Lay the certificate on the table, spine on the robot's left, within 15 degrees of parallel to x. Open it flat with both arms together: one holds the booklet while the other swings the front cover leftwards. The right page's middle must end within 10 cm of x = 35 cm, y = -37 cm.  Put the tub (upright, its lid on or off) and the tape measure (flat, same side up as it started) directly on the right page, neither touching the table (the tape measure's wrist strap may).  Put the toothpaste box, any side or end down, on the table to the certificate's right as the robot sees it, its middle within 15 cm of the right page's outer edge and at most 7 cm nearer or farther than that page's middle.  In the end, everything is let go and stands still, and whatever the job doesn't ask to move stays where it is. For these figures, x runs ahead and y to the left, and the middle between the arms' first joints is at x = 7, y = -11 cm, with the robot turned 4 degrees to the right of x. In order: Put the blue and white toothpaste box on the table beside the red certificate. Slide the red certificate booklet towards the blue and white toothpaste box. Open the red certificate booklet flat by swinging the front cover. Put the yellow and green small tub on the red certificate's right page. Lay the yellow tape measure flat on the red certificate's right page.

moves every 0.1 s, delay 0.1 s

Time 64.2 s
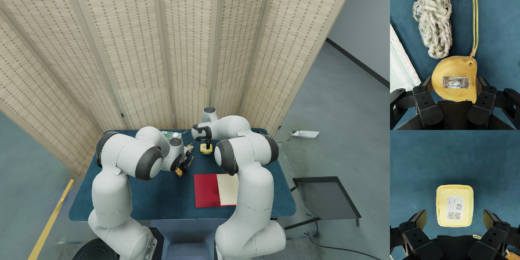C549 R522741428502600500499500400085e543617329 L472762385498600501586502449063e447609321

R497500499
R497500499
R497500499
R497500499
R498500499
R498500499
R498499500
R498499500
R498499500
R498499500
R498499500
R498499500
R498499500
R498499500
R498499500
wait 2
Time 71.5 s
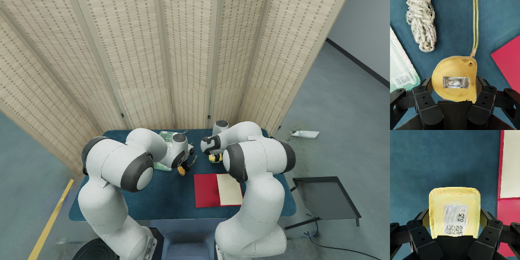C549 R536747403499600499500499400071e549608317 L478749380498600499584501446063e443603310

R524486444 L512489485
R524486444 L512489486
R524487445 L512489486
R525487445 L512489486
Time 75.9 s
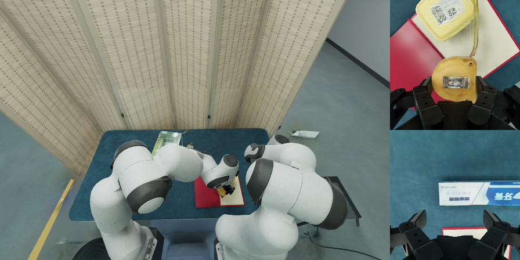C549 R602733371500600503499503400085e559597288 L540744344499600500580500439063e460607304

R543496494496499501500 L548502493
R533496494496500501500 L539501494
R533497494496500502500 L533510495
R533497495496500502500 L526518497
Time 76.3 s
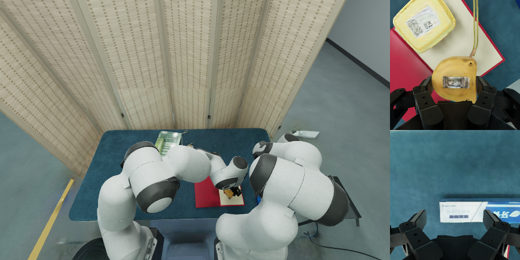C549 R614732371501600503499503400085e562598292 L550745342499600500580500440063e466610305

R523497495497500502500 L519527498
R514498496497500502500 L515532500
R503498496497500503500 L513531501
R497498496497500503500 L513528502502499497490
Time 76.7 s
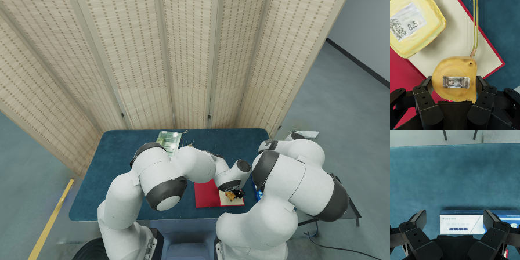C549 R622732371502600502500502400085e564599294 L553754341497600498580501440063e471615308

R496498495498501503500 L512522503502499497490
R495497495498501503500 L512517503503499497490
R495497495498501503500 L512509503503499497490
R495497495498501503500 L512504503503499496490
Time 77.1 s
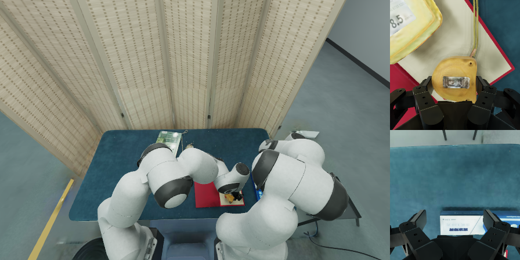C549 R622732371502600501500501400085e564599295 L553760341496600498579502439063e474619310

R495497495498501503500 L512500503502499496490
R495497495498501503500 L511500503502499496490
R496497496 L511500503502499497522
R498497497 L511501502502499497522
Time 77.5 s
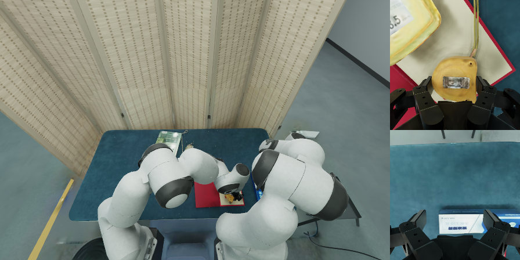C549 R621732371500600500499500400085e564599295 L553760341496600498579502439063e475619310

R498497498 L511501502502499497522
R499498498 L510501502502499497515
R498498499 L509489502502499497506
R498498499 L508477502502499497500
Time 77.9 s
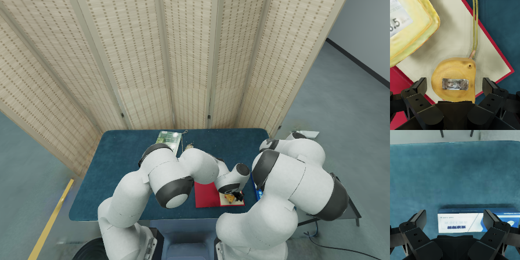C549 R621732370499600499499499400085e564599295 L554760341497600498579502439085e475619310

R498498499 L506463502502499497500
R498498499 L501451500502499498500
R498498499 L497443499
R498498499 L496454497
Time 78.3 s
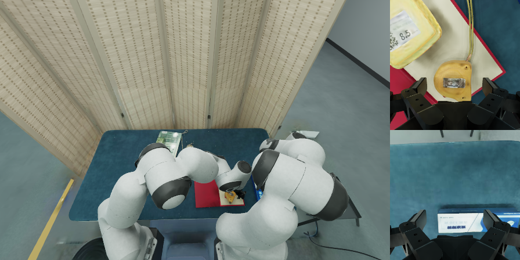C549 R621732370499600499499499400085e564599295 L556751344498600501579502439085e472616308

R498498499 L483462497
R498498499 L470470498
R498499499 L458474500
L462478500
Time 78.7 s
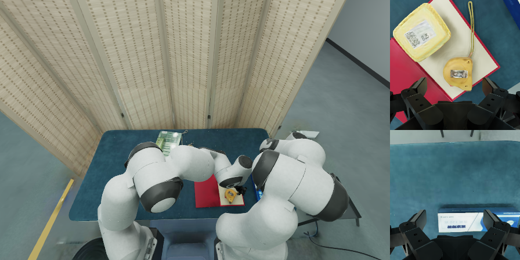C549 R621731370499600499499499400085e564599294 L551742345497600502580503440085e465610305

L459477501
R499501499 L457476501
L453475501
L461478500
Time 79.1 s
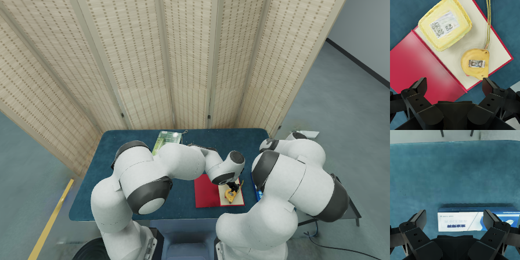C549 R621731370499600499499499400085e564599294 L542738347497600501580503440085e459606303

L459477500
L458476501
L455475501
L461478501
